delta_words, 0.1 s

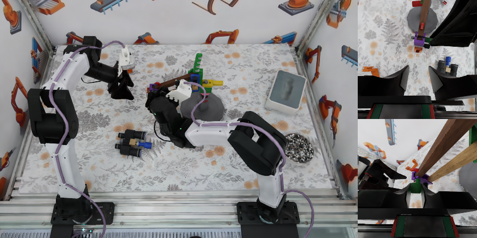R -80 802 559, -18 21 96, 75 66 0, 27. L -169 811 590, 81 58 6, 13 -9 -99, 57. Camera 948, 1 87 50, 100 -1 0

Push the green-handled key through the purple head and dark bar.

R up 5 near 7 ccw 1 tipright 15 close 27 L left 39 down 14 away 25 tipnear 3 ccw 13 tipleft 11 open 1
